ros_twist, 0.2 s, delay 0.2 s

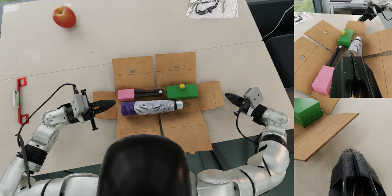R 293 -305 36, 65 60 -46, 68 -73 0, 0. L 231 111 147, 35 -93 -9, -94 -35 -1, 0. Camera 76 3 671, 31 0 -95, 0 -100 0

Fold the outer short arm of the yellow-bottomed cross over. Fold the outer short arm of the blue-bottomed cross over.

right_twist: {linear: {x: 0.000, y: 0.000, z: 0.000}, angular: {x: 0.00, y: 0.00, z: 0.00}}
right_gripper: {position: 0.000}
left_twist: {linear: {x: -0.020, y: 0.119, z: -0.077}, angular: {x: 0.07, y: 0.06, z: 0.19}}
left_gripper: {position: 0.000}
